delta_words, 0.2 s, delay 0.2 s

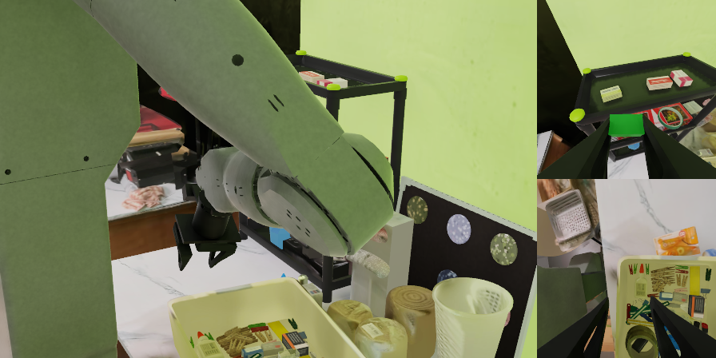R -127 548 1096, -29 91 31, 91 15 39, 53. L -79 230 1519, 90 30 31, 31 6 -95, 36. Camera 743, 0 34 94, 100 0 0

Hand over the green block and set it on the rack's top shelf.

R right 10 up 2 away 6 tipright 2 open 1 L right 50 up 12 away 62 tipnear 5 ccw 11 tipleft 6 close 11
